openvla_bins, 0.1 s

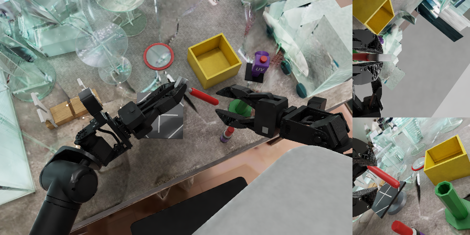R 108 -38 690, -71 -25 66, 3 92 38, 41. L 11 -77 675, 80 -60 10, 43 44 -79, 14. Camera 836, 0 -30 -95

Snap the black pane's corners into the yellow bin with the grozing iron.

117 127 127 116 124 134 110 118 130 131 122 134 115 0
